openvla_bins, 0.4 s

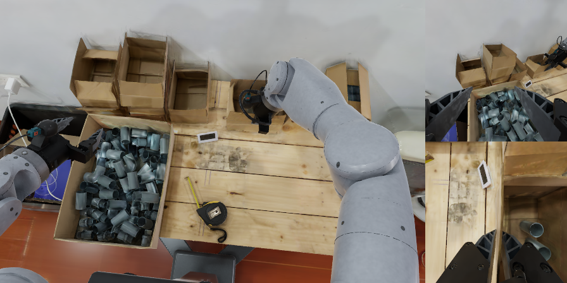R 126 -61 950, -24 32 91, 9 -93 35, 4. L -298 -32 716, 30 -52 80, 93 34 -13, 78. Camera 942, 0 -35 -94

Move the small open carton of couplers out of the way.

128 129 131 128 128 128 0 128 128 128 128 128 128 255
